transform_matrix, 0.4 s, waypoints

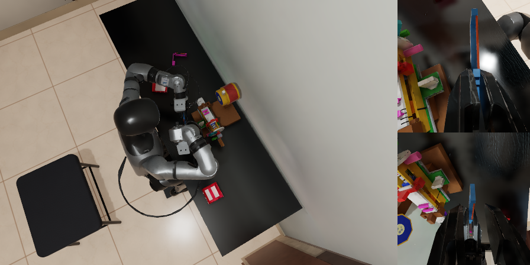R 167 -13 193, 23 27 -93, -93 35 -13, 21. L 196 52 149, -20 -72 -66, -93 36 -11, 6. Camera 87 -322 1257, 12 25 -96, 90 -44 0
right matrix: -0.290 -0.929 0.231 0.167 -0.897 0.348 0.271 -0.013 -0.332 -0.129 -0.934 0.193; gripper: 0.021
left matrix: -0.318 -0.927 -0.197 0.196 -0.590 0.356 -0.725 0.052 0.742 -0.115 -0.660 0.149; gripper: 0.006

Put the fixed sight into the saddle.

right matrix: -0.292 -0.928 0.230 0.176 -0.897 0.349 0.272 -0.002 -0.332 -0.127 -0.935 0.155; gripper: 0.022
left matrix: -0.319 -0.928 -0.191 0.197 -0.589 0.352 -0.727 0.052 0.742 -0.119 -0.659 0.151; gripper: 0.000
